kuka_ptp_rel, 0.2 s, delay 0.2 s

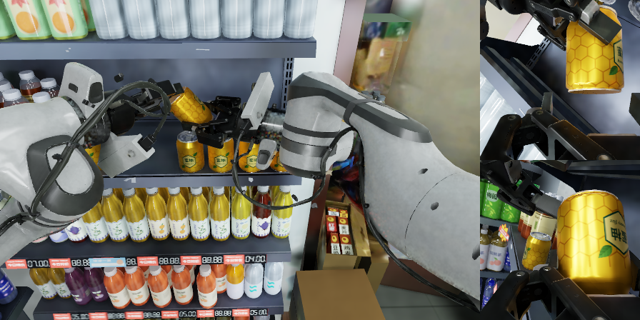R joints 36 -5 -3 -107 102 128 56, 488 229 162, 11 99 3, 96 -12 27, 66. L joints -25 -58 18 -144 -26 166 3, 452 261 217, 91 -39 -14, 24 77 -59, 82. Camera -108 2 474, 81 16 -57, 19 -98 0

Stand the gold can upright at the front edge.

R: GRIP(26.6)
L: PTP_REL {A1 0.36, A2 -0.45, A3 -0.10, A4 -0.15, A5 -0.06, A6 -0.35, A7 -0.02}
L: GRIP(82.4)
